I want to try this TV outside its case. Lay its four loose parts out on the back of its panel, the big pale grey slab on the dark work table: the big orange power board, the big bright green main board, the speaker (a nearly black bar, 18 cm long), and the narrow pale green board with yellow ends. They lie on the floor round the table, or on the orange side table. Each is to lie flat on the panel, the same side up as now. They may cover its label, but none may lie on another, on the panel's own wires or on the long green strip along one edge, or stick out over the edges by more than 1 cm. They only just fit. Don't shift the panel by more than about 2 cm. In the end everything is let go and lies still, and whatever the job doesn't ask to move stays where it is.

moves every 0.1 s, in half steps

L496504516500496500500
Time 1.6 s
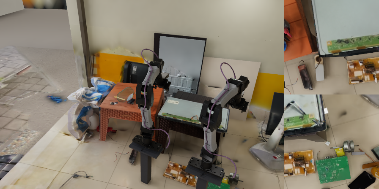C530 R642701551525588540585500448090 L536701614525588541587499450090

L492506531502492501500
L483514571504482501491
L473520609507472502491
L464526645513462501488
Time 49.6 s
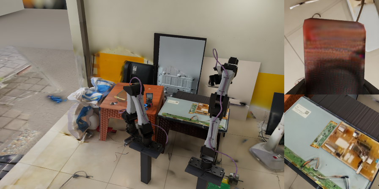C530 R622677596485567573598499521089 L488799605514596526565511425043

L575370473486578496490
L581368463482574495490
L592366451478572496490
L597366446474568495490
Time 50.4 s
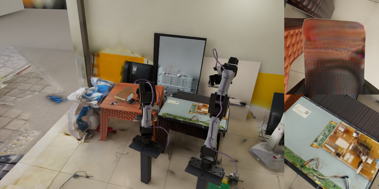C530 R622677596485567573598499521089 L517754606525596509495510401043

L611412502471532502490
L614424520476526503490
L620440537481518505490
L622452551485514506490
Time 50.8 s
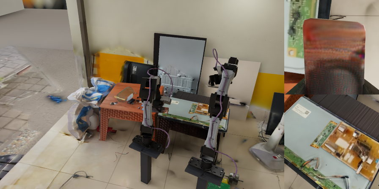C530 R622677596485567573598499521089 L539741612526596498474505404043

L623470559487510506490
L620484566490506507490
L612508564493504506490
L603524564497504505490
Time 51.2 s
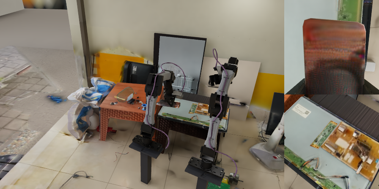C530 R622677596485567573598499521089 L561738623526596495465504407043

L576546549497500505490
L555560541497498505490
L524578518494496508490
L508588506494496508490
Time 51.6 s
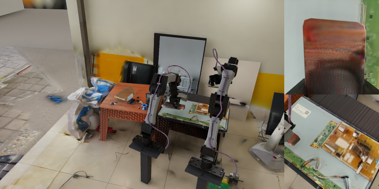C530 R622677596485567573598499521089 L569746627525597491463501407043

L503578503496496507490
L501568504497498505490
L506550513
L506540515
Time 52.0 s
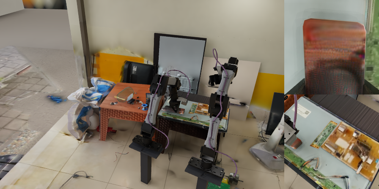C530 R622677596485567573598499521089 L569754627524597490463500407043

L507526517504498501490
L507518517
L505516511
L503514510
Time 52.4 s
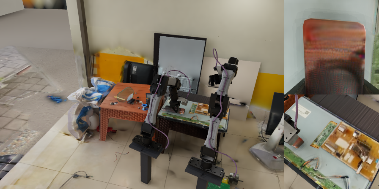C530 R622677596485567573598499521089 L569755628525597492463502407043

L502514508
L502514508
L502514508
L502514508
L502512508
L502506508
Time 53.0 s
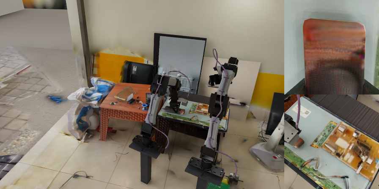C530 R622677596485567573598499521089 L570756629524597492463501407043

L502502506
L502502501
hold
hold
hold
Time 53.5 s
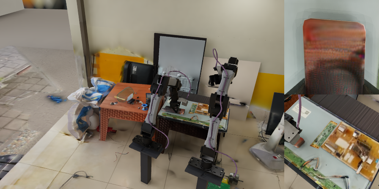C530 R622677596485567573598499521089 L570756629523597492464501407043

L499504498500500500514
L499506498500500500513
L502492501501500498512
L503476503503500497500
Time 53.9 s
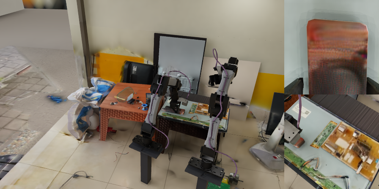C530 R622677596485567573598499521089 L570756630524597493464503407055

L502458501
L501440498503502497500
L501422475502510501500
L502406454499516504500
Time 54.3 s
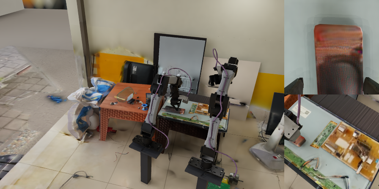C530 R622677596485567573598499521089 L572750631525597495463504407055

L509410412496530509500
L513418382493542512500
L516446348494556516500
L518466333495566520500
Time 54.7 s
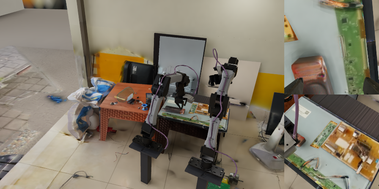C530 R622677596485567573598499521089 L579741614519598489443502418055

L515492330499570519500
L514512334500570521500
L513534347503568520496
L519548360507566517500
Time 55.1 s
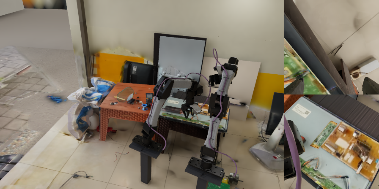C530 R622677596485567573598499521089 L586745586503599483416493446052

L526564376510564514500
L536574390513562509500
L544594407515558508500
L547614414517554510500
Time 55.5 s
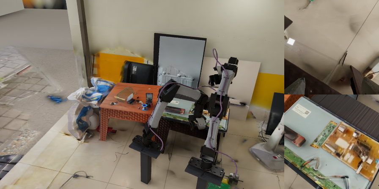C530 R622677596485567573598499521089 L593756565493599489403491477051

L552628425519552509500
L556628432518550505500
L564630447519548501495
L575626458517546495495
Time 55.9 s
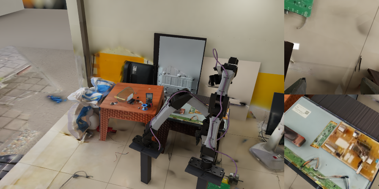C530 R622677596485567573598499521089 L602779551486599499401486503048

L587626469516544489500
L587628476511542489500
L583632485509540487500
L580636488505540488500
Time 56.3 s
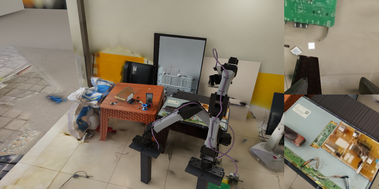C530 R622677596485567573598499521089 L615801545491599506403490522047

L572632496501538489500
L567630502499534490500
L550616507497530490500
L540606508495526491500
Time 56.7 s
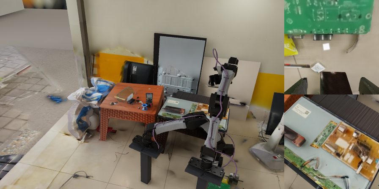C530 R622677596485567573598499521089 L625823544498600506407496537047

L524586506495522495500
L520572505493518496500
L508548506494512500500
L500532508494508502500
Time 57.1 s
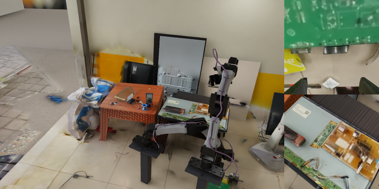C530 R622677596485567573598499521089 L629834543501600504410500544047

L494516508496506501500
L492508508
L490506507
L484506509498502507500
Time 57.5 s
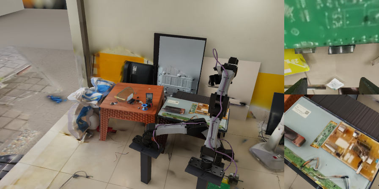C530 R622677596485567573598499521089 L631835543504600503411502546047

L482506509498500507500
L482506509498500507500
L481506507498500507500
L483506505500500506500
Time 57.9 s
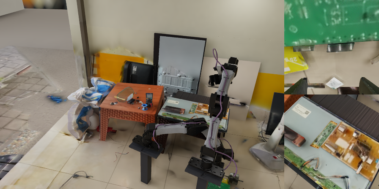C530 R622677596485567573598499521089 L631835544503600502411502545047

L484506500500502506500
L485506498
L489504499
L493504498
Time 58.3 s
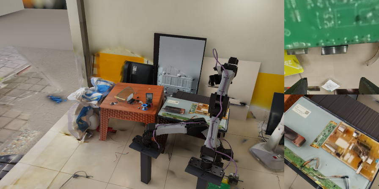C530 R622677596485567573598499521089 L629835544501600502411500546047

L496502499
hold
hold
hold
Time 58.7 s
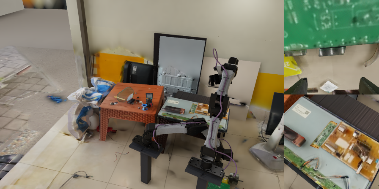C530 R622677596485567573598499521089 L628836544500600502411499546047

hold
L502508499
L502514499
L502530501
L509540504
L516544504
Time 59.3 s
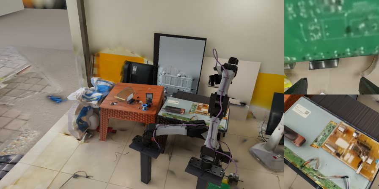C530 R622677596485567573598499521089 L626842545497600502411497546047

L520546505500498494500
L521536502500498494500
L523528500500498492500
L515522494500498494500
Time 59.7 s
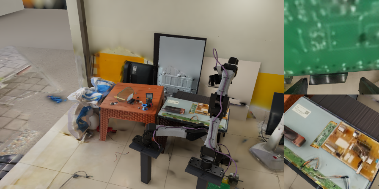C530 R622677596485567573598499521089 L627848545499600502411498546047

L503522489
L507510488
L513498486500498494500
L517494485500498494500
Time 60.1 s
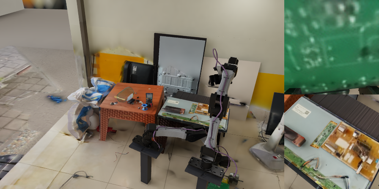C530 R622677596485567573598499521089 L625851544497600502411497546047

L515494487500498494500
L513494488500498494500
L514494490500498494500
L514494490500498494500
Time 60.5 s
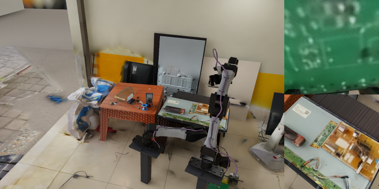C530 R622677596485567573598499521089 L625851544498600502411497546047

L514492492
L514492492
L514490492
L513490494
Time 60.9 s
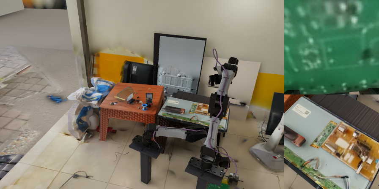C530 R622677596485567573598499521089 L625852543499600503411498545047

L513490496
L512490499
L513488501
L513490501
L511490501
L511490501
L511490501
L511490501
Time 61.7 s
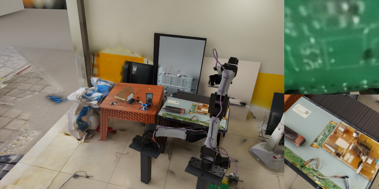C530 R622677596485567573598499521089 L625851543499600503411498545047

L511490501
L506494500
L504496501
hold
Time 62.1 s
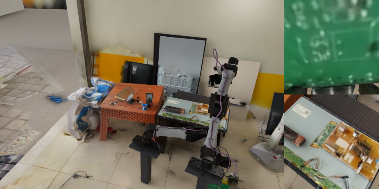C530 R622677596485567573598499521089 L626850542500600502411499545047

hold
hold
L500500500500500500460
L498500501500500500460
L498500501500500500466
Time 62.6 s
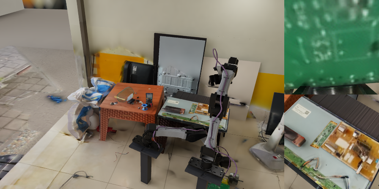C530 R622677596485567573598499521089 L626850542500600502411499545034

L498500501500500500466
L498500501500500500466
hold
hold
